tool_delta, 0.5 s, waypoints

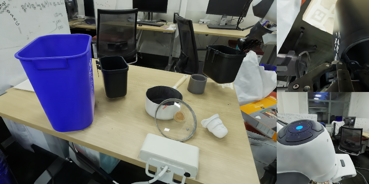R 521 252 812, -18 87 46, -97 -8 -23, 4. Camera 465, 1 53 85, 100 -2 0

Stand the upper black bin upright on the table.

R509485536502496501496
